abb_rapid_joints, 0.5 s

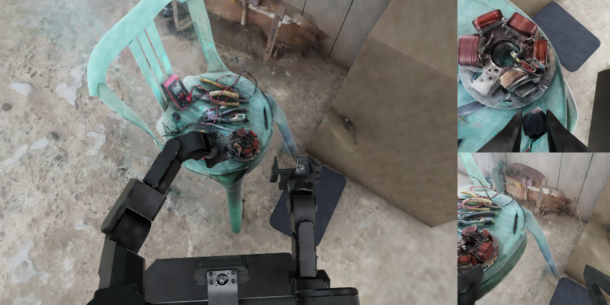R joints 3 4 -2 -114 -5 0 42, 436 -231 120, 93 -1 -36, -1 -100 -1, 100. L joints 42 -9 -42 64 38 -45 -62, 493 -31 46, 10 -56 -82, -97 -23 3, 23. Camera 63 -8 1180, 36 -2 -93, -5 -100 1
T_ROB_R: MoveAbsJ [2.7,4.2,-2.2,-113.6,-5.4,0.0,41.9], vmax, fine, tool0;
T_ROB_R: g_MoveTo 99.5;
T_ROB_L: MoveAbsJ [42.2,-9.2,-41.5,64.2,38.3,-45.0,-62.3], vmax, fine, tool0;
T_ROB_L: g_MoveTo 23.3;

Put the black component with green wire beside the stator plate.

T_ROB_R: MoveAbsJ [2.5,4.1,-2.1,-113.9,-5.2,-0.1,42.3], vmax, fine, tool0;
T_ROB_R: g_MoveTo 99.3;
T_ROB_L: MoveAbsJ [41.7,-8.8,-42.6,61.0,36.2,-46.4,-58.7], vmax, fine, tool0;
T_ROB_L: g_MoveTo 0.0;
